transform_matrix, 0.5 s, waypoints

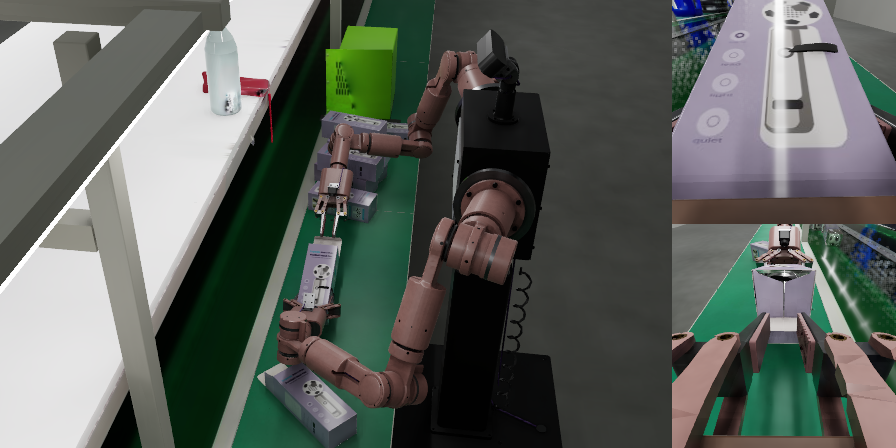R 359 -89 133, 1 90 -44, 100 -1 0, 25. L 361 111 66, -1 -95 -31, -100 1 0, 78. Camera 114 1551 1291, 11 -82 -56, -99 -14 0
right matrix: 0.001 1.000 0.011 0.359 0.443 -0.010 0.896 -0.089 0.896 0.004 -0.443 0.133; gripper: 0.025
left matrix: -0.002 -1.000 -0.012 0.361 -0.311 0.012 -0.950 0.111 0.950 0.002 -0.311 0.066; gripper: 0.078

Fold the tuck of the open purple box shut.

right matrix: 0.004 1.000 0.015 0.361 0.443 -0.015 0.896 -0.106 0.896 0.003 -0.443 0.116; gripper: 0.024
left matrix: -0.006 -1.000 -0.013 0.362 -0.310 0.014 -0.951 0.110 0.951 -0.002 -0.310 0.068; gripper: 0.074
